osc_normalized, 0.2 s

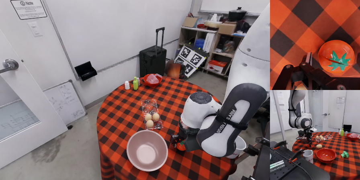R 451 62 24, 0 1 -100, 55 84 1, 78. Camera 366 445 674, 59 -51 -63, -69 -73 -5

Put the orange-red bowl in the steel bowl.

[0.001, -0.011, 0.148, 0.000, 0.000, 0.000, -0.88]
